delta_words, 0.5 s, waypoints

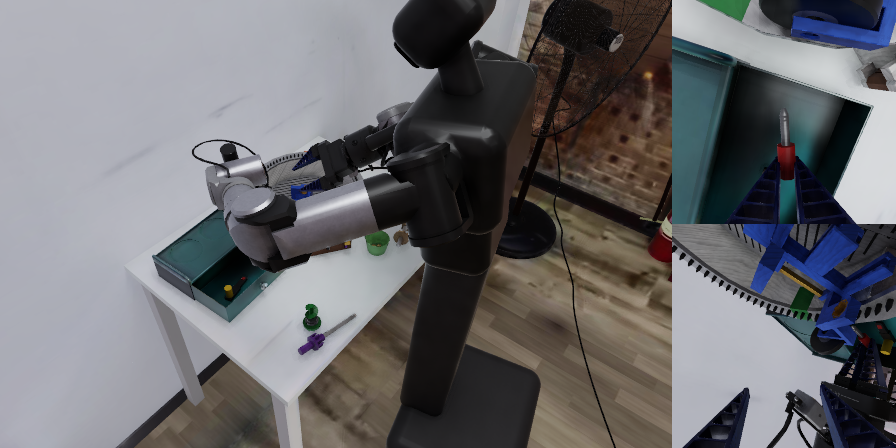R -91 835 1030, -83 56 4, 26 45 -85, 59. L -197 959 899, 7 98 20, 96 -1 -29, 13. Camera 1044, 0 70 72, 100 -1 0

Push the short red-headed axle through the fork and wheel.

R right 0 tipaway 0 close 1 L right 7 up 35 away 24 tipaway 3 cw 10 tipright 1 close 13
